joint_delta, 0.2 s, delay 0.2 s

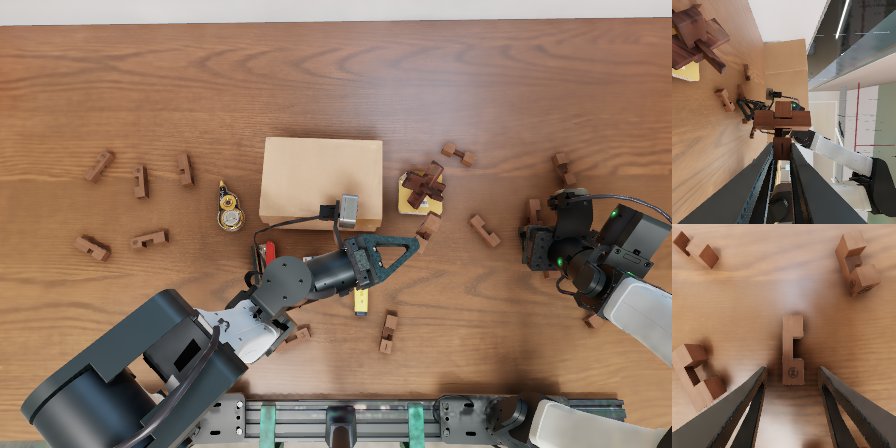R joints -26 94 30 4 -15 -23, 304 -353 14, 56 2 -83, 2 -100 -2, 53. L joints -46 110 27 84 27 -89, 249 -95 161, 32 -95 1, -4 0 100, 17. Camera 145 4 705, 25 1 -97, 0 -100 -1

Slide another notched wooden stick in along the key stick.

R504498503499507504499 L500500500500500500483
